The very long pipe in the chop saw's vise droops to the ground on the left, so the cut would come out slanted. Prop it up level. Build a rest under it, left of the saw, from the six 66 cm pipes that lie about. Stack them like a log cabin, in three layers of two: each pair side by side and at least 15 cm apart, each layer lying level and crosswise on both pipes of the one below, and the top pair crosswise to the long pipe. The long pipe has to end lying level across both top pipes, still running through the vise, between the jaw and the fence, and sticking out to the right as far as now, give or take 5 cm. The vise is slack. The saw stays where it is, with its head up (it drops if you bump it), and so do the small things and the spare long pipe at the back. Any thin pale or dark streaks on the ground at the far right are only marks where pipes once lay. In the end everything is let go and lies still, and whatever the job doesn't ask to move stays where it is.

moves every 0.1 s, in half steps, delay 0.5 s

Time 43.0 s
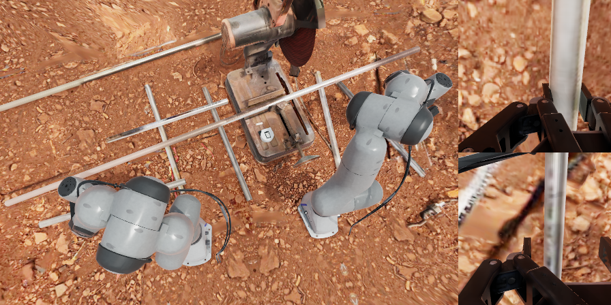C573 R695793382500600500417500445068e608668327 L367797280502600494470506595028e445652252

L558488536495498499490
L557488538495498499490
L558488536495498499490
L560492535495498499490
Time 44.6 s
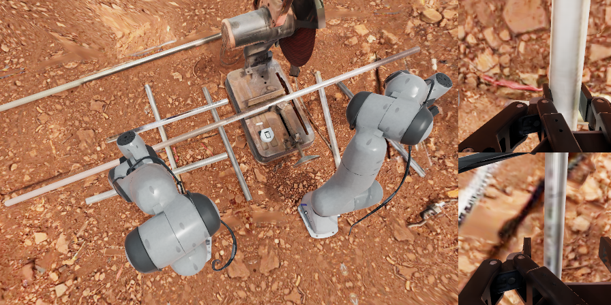C573 R695793382500600500417500445068e608668327 L417793307508597477468524592028e465653248

L552526525491498496490
L542530520491498496490
L529524513492498498490
L514520513
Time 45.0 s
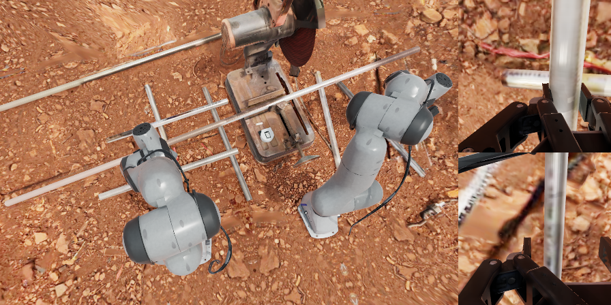C573 R695793382500600500417500445068e608668327 L431795312510596472468530590028e463652252

L510518508496500500490
L510522506
L508518507
L500512504497500499490
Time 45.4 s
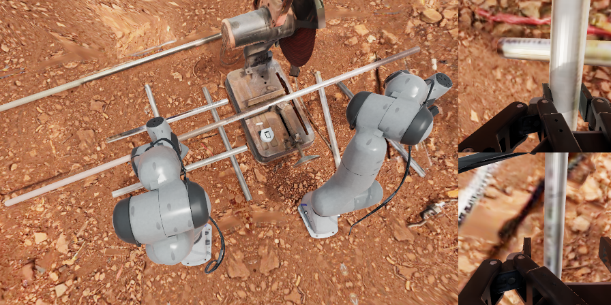C573 R695793382500600500417500445068e608668327 L440801316513593466467536587028e457653260

L500510500
L499512503
L500512504
L501508502
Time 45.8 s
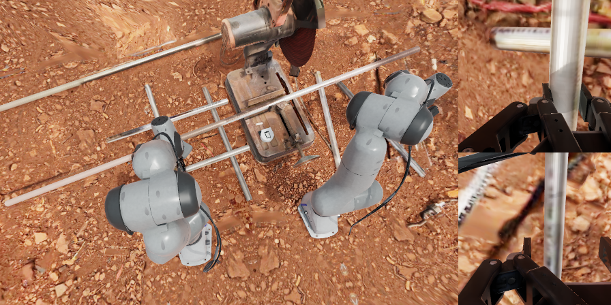C573 R695793382500600500417500445068e608668327 L442805318514593465467538587028e452653266

L498504501
L498502501
hold
hold
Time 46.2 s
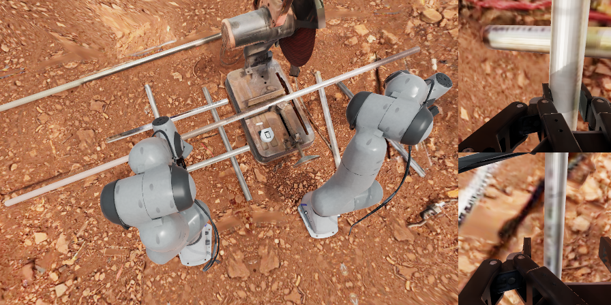C573 R695793382500600500417500445068e608668327 L443808318514592464467539586028e449654268

L498500501500500500522
L498498501500500500522
L498498501500500500522
L499500498500500500515
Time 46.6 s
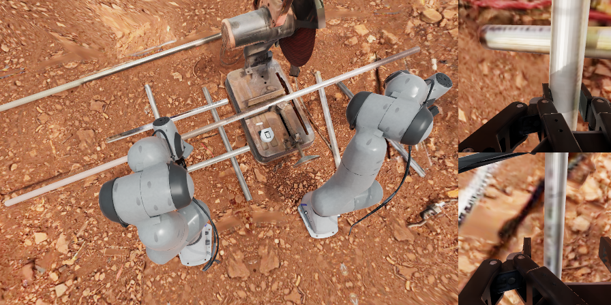C573 R695793382500600500417500445068e608668327 L443809318514592464468539586028e448654269

L501502497500500500506
hold
hold
hold
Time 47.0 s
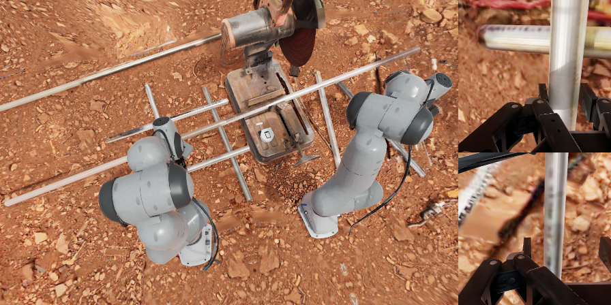C573 R695793382500600500417500445068e608668327 L443808318514592464467539586045e448654269

R498518501 L499486505
R498534501 L495468512
R499556503 L490452515
R500566504501498502500 L488450512
R500568504 L475450505505500501500
R503566505 L461448500510500501500
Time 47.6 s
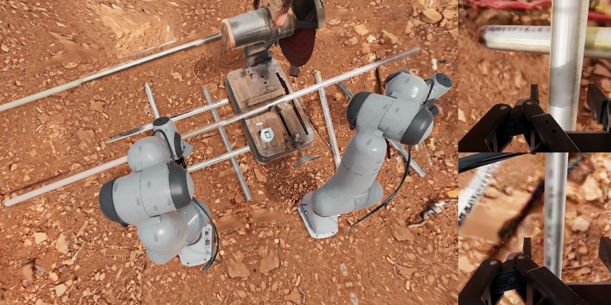C573 R695794382500600500417500445068e609669328 L442808318514592464467539586051e449654268

R503554505 L448452494511500503500
R501544506 L445460493510500501500
R502524503502500499486 L440470496510500501500
R502514503502500499486 L436474493510500501500
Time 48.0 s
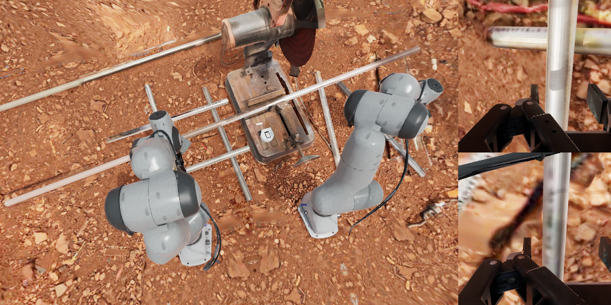C573 R694807382500600499417499444068e610673333 L439798322513593465467537587051e455653262

R499506503502500499480e510498497 L435480492508500502500
R499504503501500502491e511498496 L433484493508500502500
R502500499501500502460 L431488494508500502506
R501496502501500502460 L431488496508500502506
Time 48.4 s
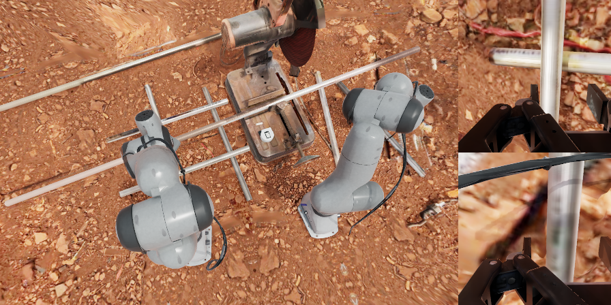C573 R694816382500600499417500444066e612678338 L427789321511596473466529590051e461652254

R498498504500498500460 L430492495508500502508
R497500502500498500466 L430494495507500500500
R498502501500500500471 L430496495505502501505
R498502501500500500471 L431496496505502501500
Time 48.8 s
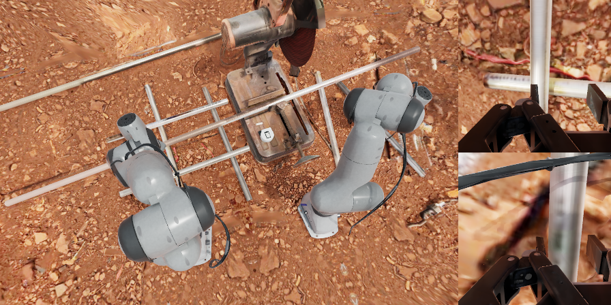C573 R695817382500600500417500444044e613679338 L414785320510597480465522591052e461652252

R498490501500500500471 L431496496505500501505
R498478501 L430498495504500500500
R495466496 L428500496504500500506
R496458493501498502490 L429500497505500501500
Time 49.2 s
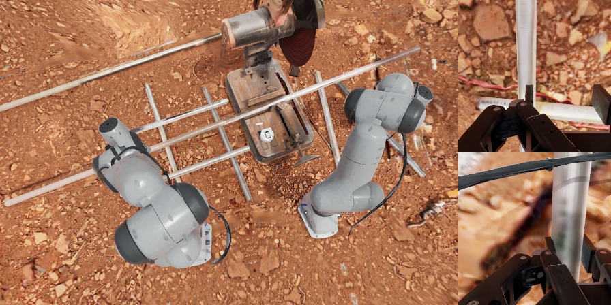C573 R695816382500600500417500444028e613678338 L399784318508599485465517592060e458652253

R492460475501492502490 L430500495
R491464461501490502490 L431500494504500500500
R486464448501488502490 L428500496
R484462445502484499490 L427502494504500500500
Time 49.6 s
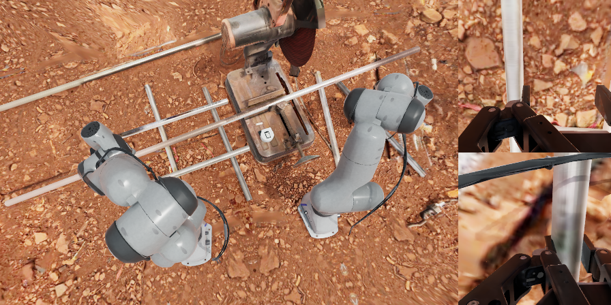C573 R694814382501600499417500444028e612676336 L385783318507599489465513593065e451652255

R479462445502484499490 L430502495503502501500
R475464445502484499490 L432502495504502500500
R473460451501484502490 L430502495503500501500
R474454455501484502490 L428504496504500500500
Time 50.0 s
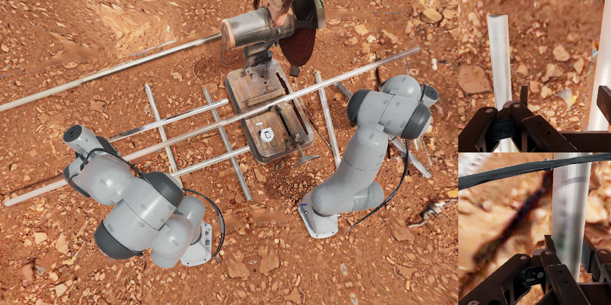C573 R692807375499600499421499439029e611670329 L370783316507599493464509593068e443653258

R466448462501486502490e534452360 L431504496
R465448467502488499490e561462328 L430506495503500501500
R477462481502492499490 L460504498
R497480490 L487502498
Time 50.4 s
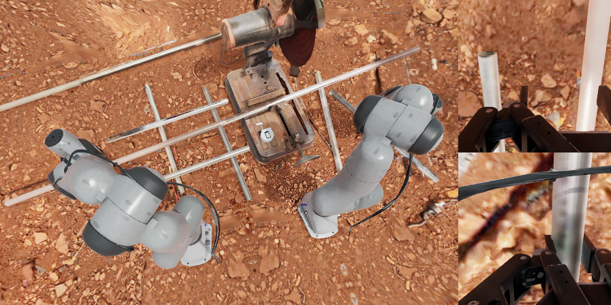C573 R687801363500600499429499429028e612661313 L356783315506600496465506593068e435655260

R489474493497494499490 L478502499
R469452490499490498490 L450502494502500499500
R472450484503494501490e531508371 L450506494
R479450475503494501490e517514386 L454508497
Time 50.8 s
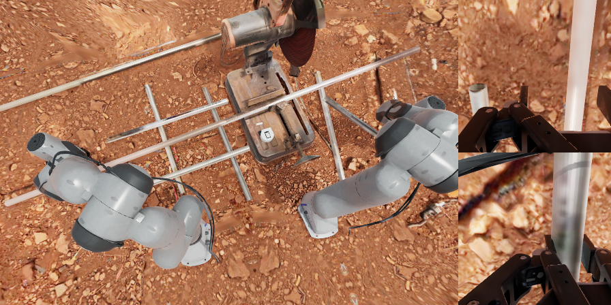C573 R680792356499600500436499424029e617654291 L342783314506600498465504593068e427657262

R468454484499488498490 L452504500502500499500
R466454497499492498490 L456502496e475514517
R472452488502494499490 L452508493503500498500e471518517
R472456484500492500490 L454506501
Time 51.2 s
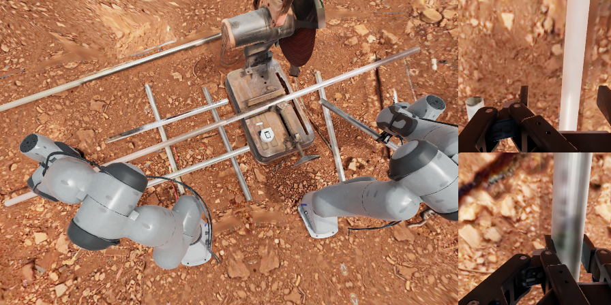C573 R676786353498600499439499421029e622655274 L335784313506600499465503593068e422659263

R469458490500492500490 L455506498
R482466492500496500490 L462512494
R491476496 L469508499
R484476500502496499490 L470508497502500499500
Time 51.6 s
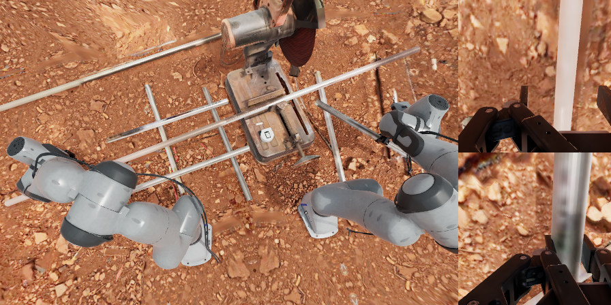C573 R670779350499600498444498417029e623657256 L327785313506600500465502594068e416662265

R487478498 L474508495
R493482495 L481506499
R499486498499498498490 L489502502
R498486501 L491504501
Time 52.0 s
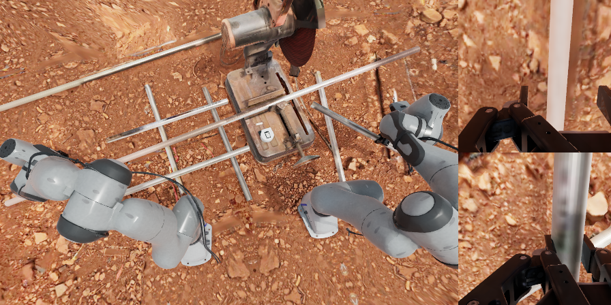C573 R664773348499600497448497414029e622660248 L319786313506600501465501594068e411666267

R499486503 L489506497
R499486503 L485508497
R498486501 L485508497
R498486501 L490506499
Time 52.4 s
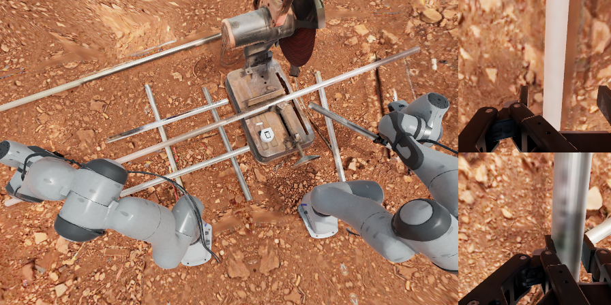C573 R662771347498600498449497414029e621661245 L314787313506600502465501593068e408668268

R498488501 L495502499
R501490502
R503490501
R503490501
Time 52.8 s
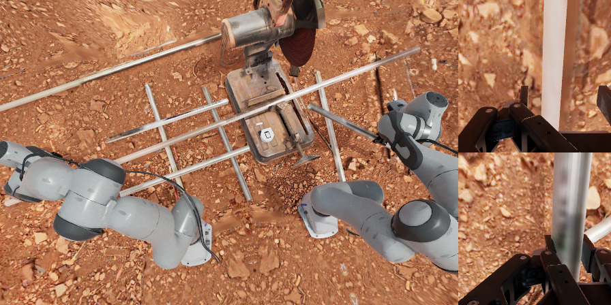C573 R661771347499600497450497413029e621661245 L312788312506600502465501594068e406669268

R503490501
R501490502
R501490502
R504490502
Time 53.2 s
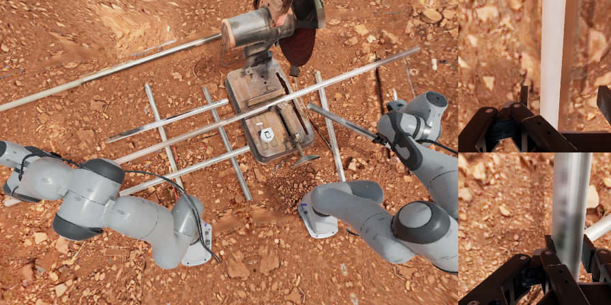C573 R660770347499600497450497413029e620662243 L311788312506600502465501594068e405670269

R504490502
R504490502
R488482500502496499490 L499518498
R476472498502494499490 L498534497
R452468493500492500490 L496556498
R440470493498490501490 L497562499
R431476496498490501490 L500564500
R430478499500490500490 L503562501
R432484498500490500490 L503552501
R429486497498490501490 L501540502
R430490499498490501490 L501522502503500501488
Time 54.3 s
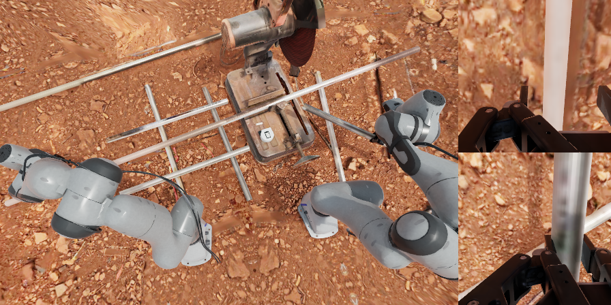C573 R652766346499600497456497410029e620664238 L311798311507600501465501594068e402673270

R429490502498490501490 L501512502503500501488
R430492499498492501490 L501504502502500499482
R429492497498492501490 L501502502500500500491
R430492499498490501490 L499500503500500500460
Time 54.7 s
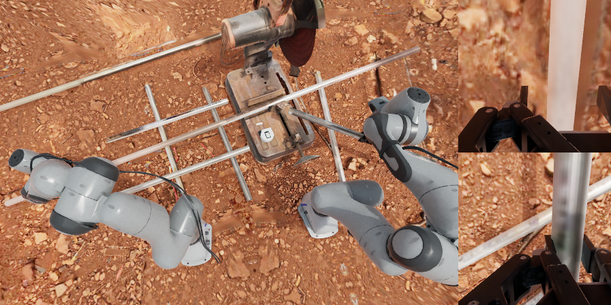C573 R637763346499600496463495407029e620667234 L311809311507600501465501594068e398677272

R430492499498490501490 L500500500500500500460
R430494499498492501490 L500500500500500500460
R428494500498494501490 L500500500500500500464
R429494497498494501490e524500514 L501500502501500502472
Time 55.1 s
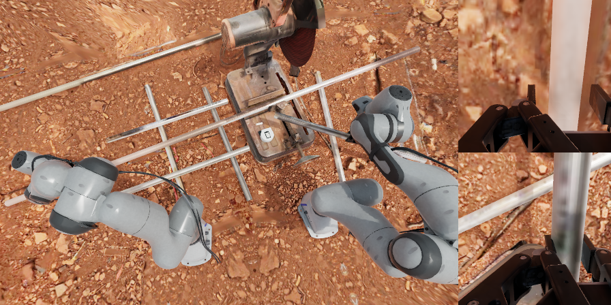C573 R623763346498600494470493405029e622669233 L311811311507600502465500594048e397678272

R430494499500492500490e523498516 L501500502501500502472
R429496497500494500490 L500500500501500502472
R428496496500496500490
R431496496500496500490 L501494502
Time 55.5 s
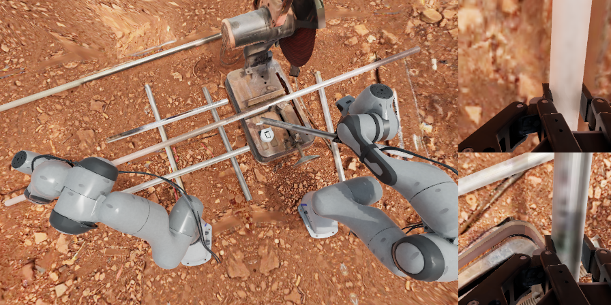C573 R608763345498600492476492403029e626669235 L311811311507600502465501594028e397678272

R428496496502496499490 L501488502
R427496494503496501490 L500474500499500503490
R429496493 L500462500
R430498492503498501490 L502448499497500506490
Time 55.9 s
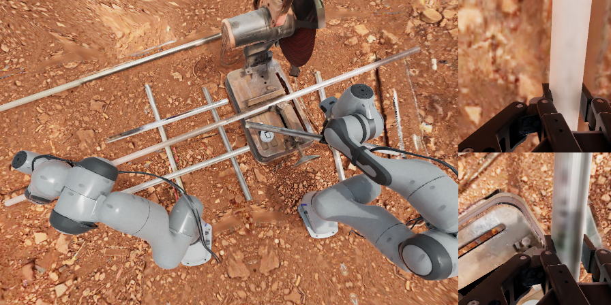C573 R593762344499600491481491402029e629668238 L311811311507600502465500594029e397678272

R429496493502496499490 L502442499497500506490
R428496491 L502436499497500506490
R428494491503498501490 L503434498497500506490
R429496493503498501490 L503436498497500506490
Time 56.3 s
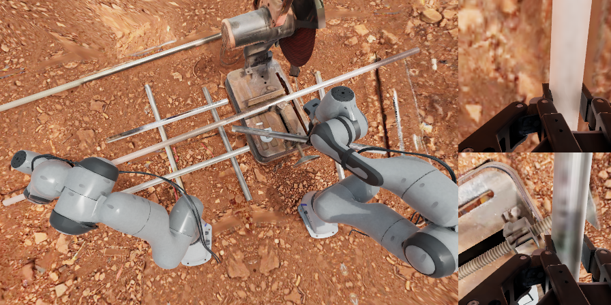C573 R579763342499600492484492402029e630665243 L311807312505600502465500594029e399676271

R428496488503496501490 L503438498497500506490
R427496490 L503444498497500506490
R426496492 L502446499497500506490
R427496490500498500490 L502456499
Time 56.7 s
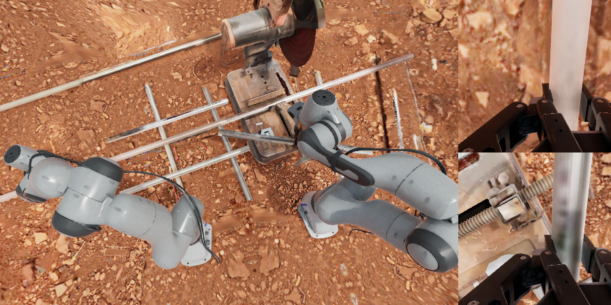C573 R564763340500600493487493401029e629662248 L311795312501600500465500594029e405671270

R429496490 L502464499498500504490
R428496488500498500490 L500472500
R428496488501498502490 L499474498
R426496488501496502490 L499482498
